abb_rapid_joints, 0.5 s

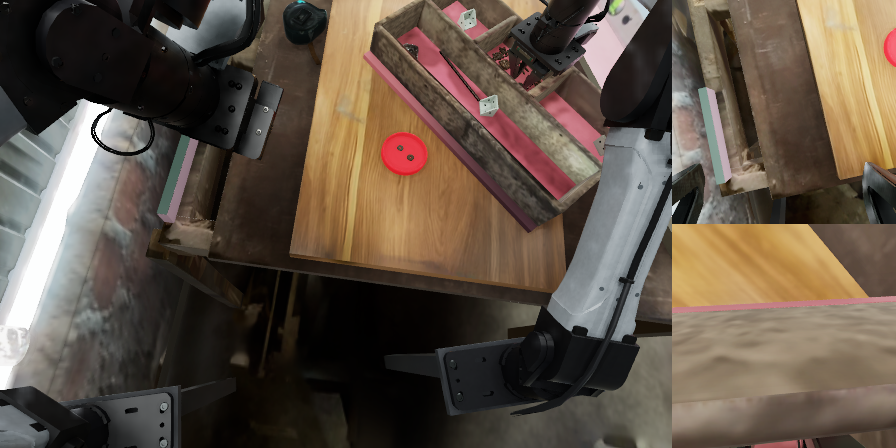R joints -16 146 123 -67 4 43, 464 -418 50, -2 -7 -100, -86 -50 5, 25. L joints -36 88 77 -53 -5 -8, 307 64 240, 40 -19 -89, -45 -89 -2, 91. Camera 54 2 598, 31 -10 -95, -13 -99 6
T_ROB_R: MoveAbsJ [-16.3,145.5,122.7,-67.2,3.8,43.3], vmax, fine, tool0;
T_ROB_R: g_MoveTo 25.1;
T_ROB_L: MoveAbsJ [-36.0,88.1,76.8,-52.5,-4.9,-7.8], vmax, fine, tool0;
T_ROB_L: g_MoveTo 90.7;

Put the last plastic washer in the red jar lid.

T_ROB_R: MoveAbsJ [-16.1,146.2,122.2,-66.9,4.2,43.4], vmax, fine, tool0;
T_ROB_R: g_MoveTo 4.0;
